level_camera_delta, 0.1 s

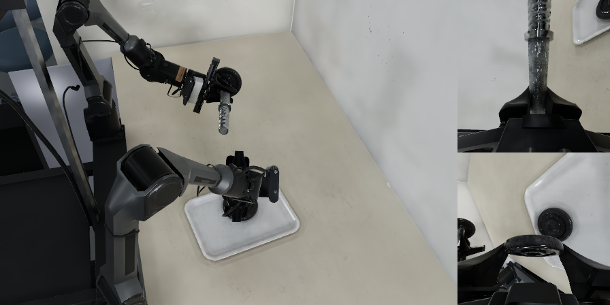R 14 892 723, -10 78 62, -4 62 -78, 95. L 2 808 977, 93 34 -13, -36 91 -20, 22. Camera 994, 0 73 69, 100 0 0

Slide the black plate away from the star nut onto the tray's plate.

R506507503501509510459 L502494493502501497478
